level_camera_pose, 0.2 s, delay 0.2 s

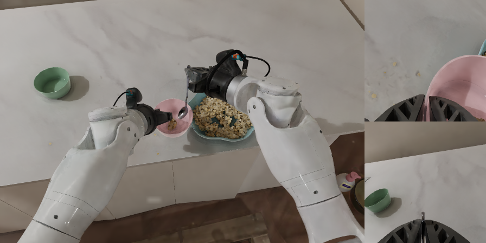R 16 523 492, -67 32 67, 74 35 57, 2. L -79 647 435, 23 72 66, 96 -28 -4, 4. Camera 747, 0 84 54, 100 0 0
R504631373433532567574535557002 L480662359523572566596472496004

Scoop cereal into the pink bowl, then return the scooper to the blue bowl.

R504630373433532567574535558000 L480662359524572566596472496000
